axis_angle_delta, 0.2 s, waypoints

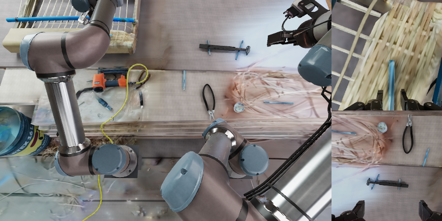R 380 -334 500, 48 3 -88, -3 100 1, 88. L 747 460 126, -18 3 -98, -92 -35 16, 30. Camera -35 57 999, 32 1 -95, 1 -100 0

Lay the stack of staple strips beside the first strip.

left position: -0.1 0.1 -0.6; gripper: 2.8
